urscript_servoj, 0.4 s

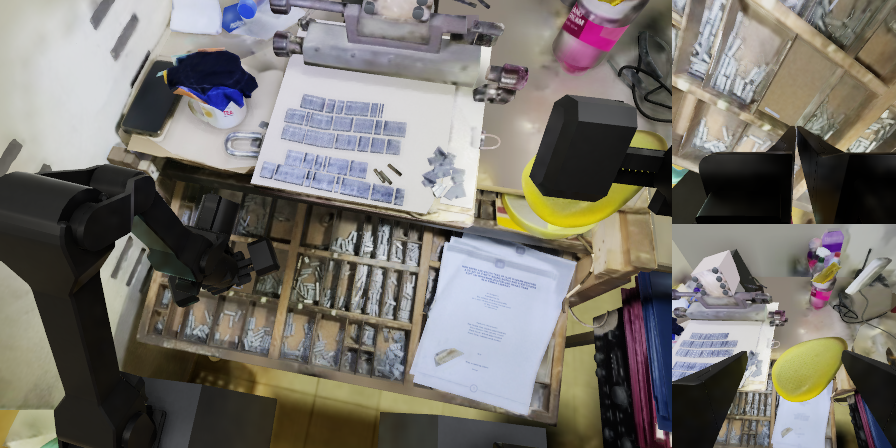R joints 0 61 84 -61 0 1, 283 -233 342, 80 -1 -60, -2 -100 -1, 86. L joints -8 125 34 11 2 -35, 266 189 -161, 18 -5 -98, 44 -89 13, 0. Camera 60 -24 614, 40 5 -92, 12 -99 0
servoj([-0.0081, 1.0628, 1.4735, -1.0574, -0.0004, 0.0116]) # right
rq_move(0) # right
servoj([-0.1327, 2.1738, 0.5874, 0.1986, 0.0301, -0.6054]) # left
rq_move(255) # left

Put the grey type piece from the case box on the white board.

servoj([-0.0851, 1.6358, 0.6265, -0.3956, 0.0183, -0.6287]) # left
